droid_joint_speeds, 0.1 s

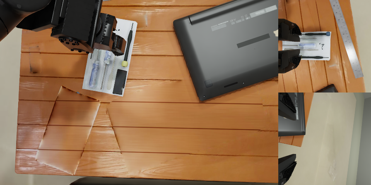R joints 7 -13 -17 -117 3 47 34, 493 -345 183, 81 20 -56, 25 -97 3, 82. L joints -67 23 -87 -57 127 56 50, 455 132 69, 0 0 -100, -17 -99 0, 20. Camera 284 -1 836, 10 7 -99, 2 -100 -7

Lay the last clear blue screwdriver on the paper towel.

[0.00, 0.00, 0.00, 0.00, 0.00, 0.00, 0.00, 0.00, 0.03, 0.05, 0.01, -0.09, 0.02, -0.03, 0.03, 0.71]
